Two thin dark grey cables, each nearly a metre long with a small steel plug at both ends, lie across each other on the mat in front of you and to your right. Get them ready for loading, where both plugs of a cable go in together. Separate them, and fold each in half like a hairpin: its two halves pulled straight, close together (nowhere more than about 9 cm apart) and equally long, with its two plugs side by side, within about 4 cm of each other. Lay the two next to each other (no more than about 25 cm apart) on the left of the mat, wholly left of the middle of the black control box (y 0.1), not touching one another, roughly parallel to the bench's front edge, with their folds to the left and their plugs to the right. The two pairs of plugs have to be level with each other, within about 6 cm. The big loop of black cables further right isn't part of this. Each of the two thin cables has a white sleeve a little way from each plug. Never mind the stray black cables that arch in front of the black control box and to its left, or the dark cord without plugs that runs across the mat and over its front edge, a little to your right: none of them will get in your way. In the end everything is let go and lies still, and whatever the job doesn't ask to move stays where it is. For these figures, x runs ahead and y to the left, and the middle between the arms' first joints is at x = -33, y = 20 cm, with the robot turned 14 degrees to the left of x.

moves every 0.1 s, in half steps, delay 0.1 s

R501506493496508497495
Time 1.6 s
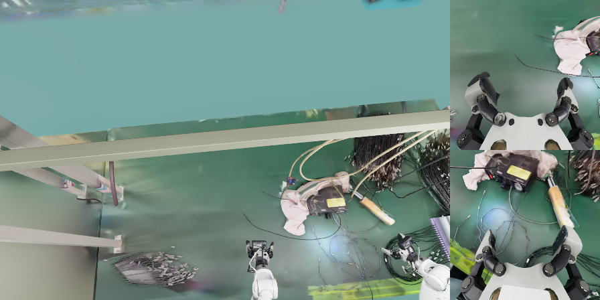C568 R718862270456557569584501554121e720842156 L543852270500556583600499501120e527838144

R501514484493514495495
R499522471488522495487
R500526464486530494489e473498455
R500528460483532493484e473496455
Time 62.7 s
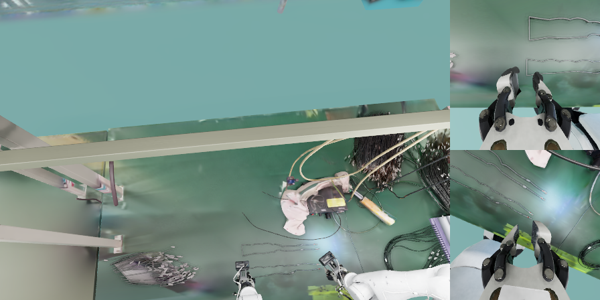C568 R632859237478592533582500557025e690735229 L524877229495590544600502508026e515820124

hold
hold
hold
hold
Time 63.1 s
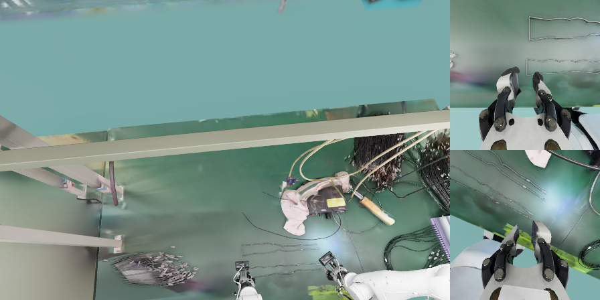C568 R632859237478592533582500557025e690735229 L524877229495590544600502508026e515820124

done
